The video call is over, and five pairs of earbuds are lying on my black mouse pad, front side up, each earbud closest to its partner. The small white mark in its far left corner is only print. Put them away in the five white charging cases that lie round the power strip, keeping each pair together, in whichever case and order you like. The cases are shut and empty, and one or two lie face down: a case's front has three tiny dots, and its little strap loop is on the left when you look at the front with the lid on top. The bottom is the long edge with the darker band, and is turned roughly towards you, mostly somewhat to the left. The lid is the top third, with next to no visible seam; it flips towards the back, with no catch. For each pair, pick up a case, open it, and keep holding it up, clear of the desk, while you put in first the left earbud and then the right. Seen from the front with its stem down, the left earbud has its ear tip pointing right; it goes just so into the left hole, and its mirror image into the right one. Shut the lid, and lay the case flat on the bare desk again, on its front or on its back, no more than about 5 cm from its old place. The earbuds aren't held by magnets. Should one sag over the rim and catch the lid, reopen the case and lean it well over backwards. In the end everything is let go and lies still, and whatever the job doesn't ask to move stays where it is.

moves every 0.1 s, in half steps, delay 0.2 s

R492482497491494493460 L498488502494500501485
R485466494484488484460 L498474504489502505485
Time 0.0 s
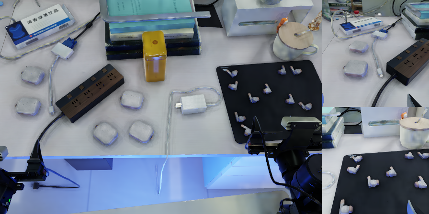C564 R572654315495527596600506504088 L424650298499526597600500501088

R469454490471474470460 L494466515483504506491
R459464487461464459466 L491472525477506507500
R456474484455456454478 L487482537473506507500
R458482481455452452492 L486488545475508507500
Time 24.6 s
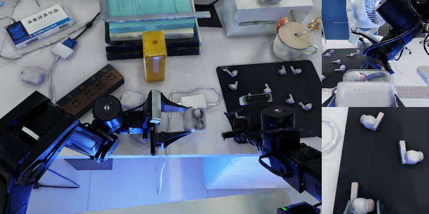C564 R561676323489572569599500516023 L522655313600496502502499400059

R500502498498500500494
R500502500498500500494
R500500500500500500504
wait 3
R497482506498498498500
R495462511
R484440514495488491500
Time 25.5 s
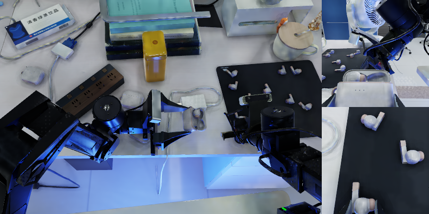C564 R560675323489573568599500516023 L522655313600496502502499400059

R477434509490478485500
R470436498485466478500
R467442490479458475500
R460450479475448471500
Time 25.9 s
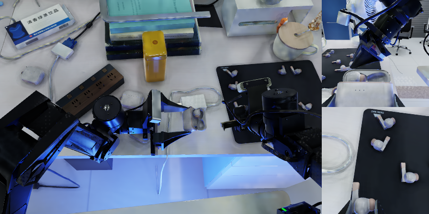C564 R556662326487576564596494527023 L522655313600496502502499400059

R457454473474442469500
R456462466472434468500
R456464462472430468500
R455470458471426470500
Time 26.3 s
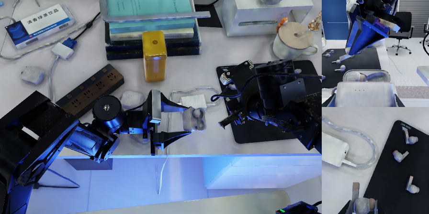C564 R549651323483587546579484559023 L522655313600496502502499400059

R455474454473426475500
R455484452473424476500
R455488452472424478500
R459498457474432483500
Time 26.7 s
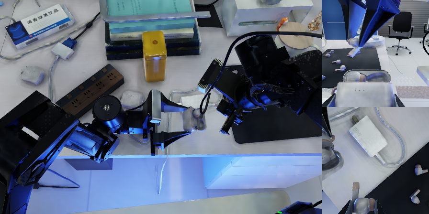C564 R540645317483596523541486590023 L522655313600496502502499400059

R462504461475440487500
R471514470483458492500
R477520477488474497500
R486514486494486499500
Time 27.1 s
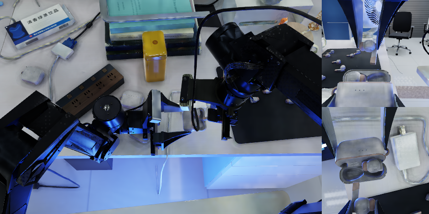C564 R533646311487599503505498600023 L522655313600496502502499400059

R493506491496494501500
R497502496
R499500496
R499500496
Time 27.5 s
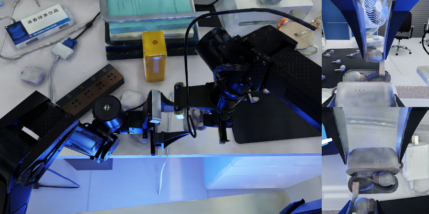C564 R531648310487599501500499600023 L522655313600496502502499400059

R499500496
R499500496
hold
hold
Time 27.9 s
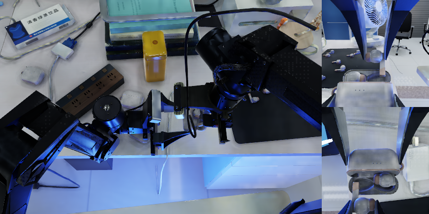C564 R531648310487599500500500600023 L522655313600496502502499400059

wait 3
R507494505
R513488512502498500500
R510488531
R506494547
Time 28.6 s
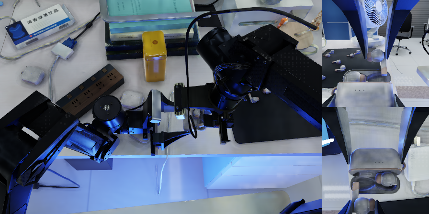C564 R532647310487599499499500600023 L522655313600496502502499400059

R501502542
R498504530
R496504516
R493504507
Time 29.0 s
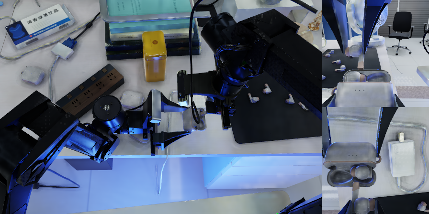C564 R533647318487599500499500600023 L522655313600496502502499400059

R492506503
R490508503
R492506501
R496502501
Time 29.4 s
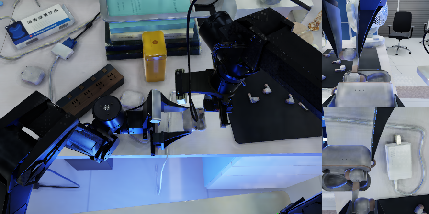C564 R531648318487599500498500600023 L522655313600496502502499400059

R505492495
R512484487
R510486465
R506494448
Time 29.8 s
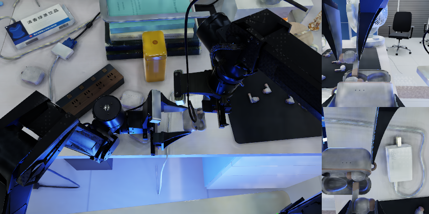C564 R532647318487599500498500600023 L522655313600496502502499400059

R493504459
R487510478
R491510495
hold
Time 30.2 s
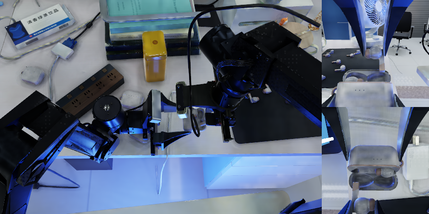C564 R531648309487599499497501600023 L522655313600496502502499400059

R501498506
R501496504
R501496504
R501498504
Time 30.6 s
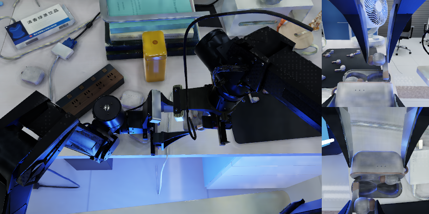C564 R530648309487599499498501600023 L522655313600496502502499400059

hold
hold
hold
hold
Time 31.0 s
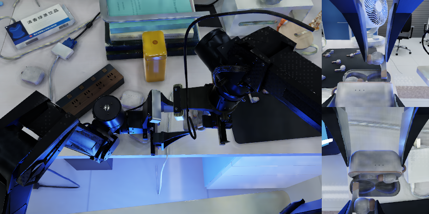C564 R531648310487599500499500600023 L522655313600496502502499400059

R498502500
R494502499
R492506499
R490510499
R492512499
R492512499
R497512494
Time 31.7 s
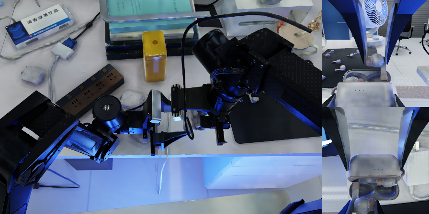C564 R529649310486599501499499600023 L522655313600496502502499400059

R499512488
R499510492
R494508497
R494508499
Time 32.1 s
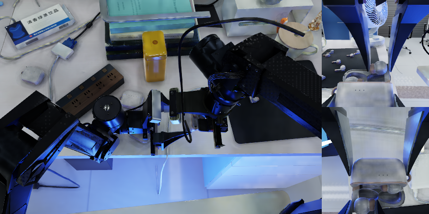C564 R529651309487599501499499600023 L522655313600496502502499400059

R494510499
R492510503
R491510505
R493508505
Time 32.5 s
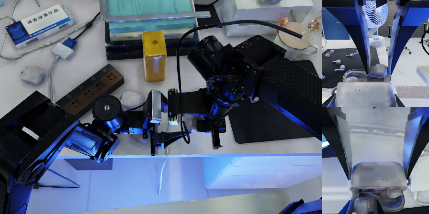C564 R528651309486599501499499600023 L522655313600496502502499400059

R496504503
hold
hold
hold
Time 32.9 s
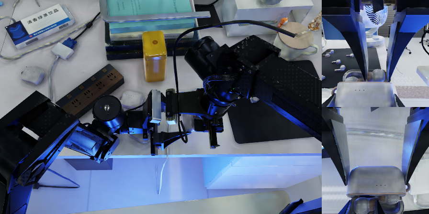C564 R527652309487599500499499600023 L522655313600496502502499400059

hold
hold
hold
R500500498500500500514
R500500498500500500505
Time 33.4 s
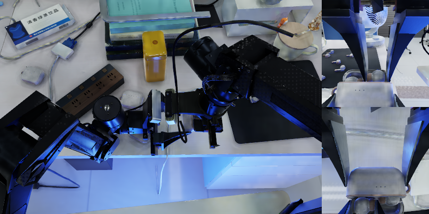C564 R527652309487599500499500600023 L522655313600496502502499400059

hold
hold
R510488499
R520478498
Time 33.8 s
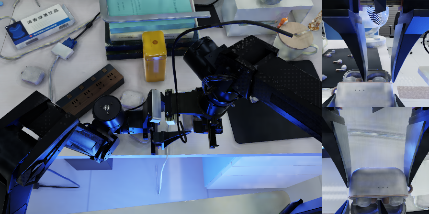C564 R527652309487599500498499600029 L522655313600496503503499400059

R537486513498498518494
R549502528498496536494
R538526521497496542500
R515538506501492540500
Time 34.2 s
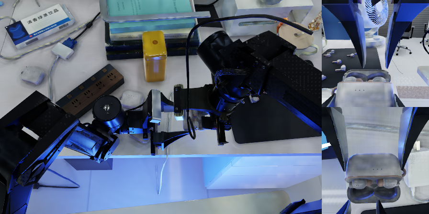C564 R534651312478597500501501600024 L522655313600496503503499400059

R488534499501492526500
R472526501503494512500
R472504501503496506500
R482488498
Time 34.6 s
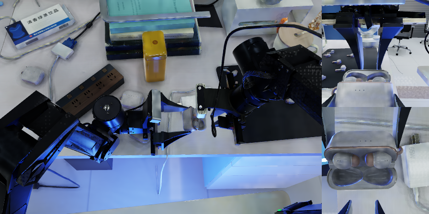C564 R535658313463593499498500600024 L522655313600496503503499400059

R486474498
R484466498
R476466495497498506500
R468468494497498508500
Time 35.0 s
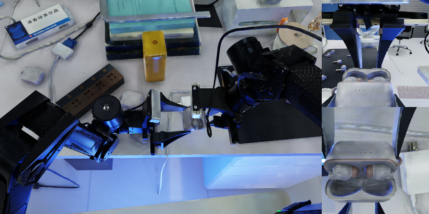C564 R534655313464593500499500600024 L522655313600496503503499400059

R471478492497500506500
R473484493
R476490495
R480492496
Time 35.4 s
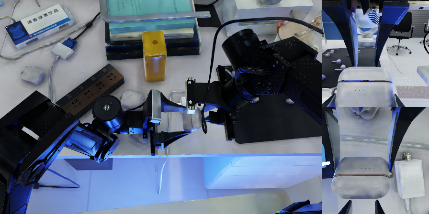C564 R529651313462593500498499600024 L522655313600496502502499400059

R484496496
R486496496497498506500
R497486496496498500500
R504476497497498494500
